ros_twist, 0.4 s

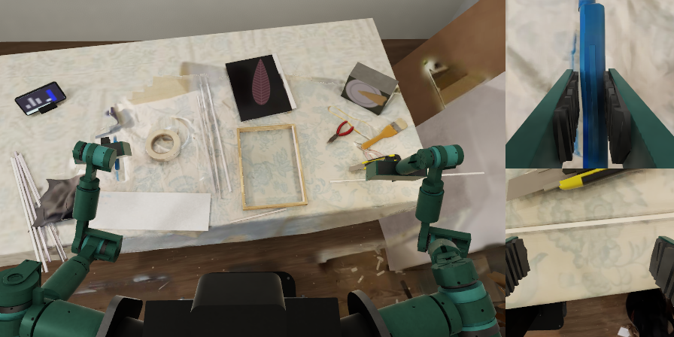R 432 -459 83, 22 0 -97, -4 -100 -1, 80. L 536 456 66, 41 8 -91, 20 -98 0, 16. Camera 2 -15 1155, 40 -1 -92, -1 -100 1

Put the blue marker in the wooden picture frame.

right_twist: {linear: {x: 0.000, y: 0.000, z: 0.000}, angular: {x: 0.00, y: 0.00, z: 0.00}}
right_gripper: {position: 0.080}
left_twist: {linear: {x: 0.040, y: -0.355, z: -0.010}, angular: {x: -0.12, y: 0.03, z: -0.40}}
left_gripper: {position: 0.001}
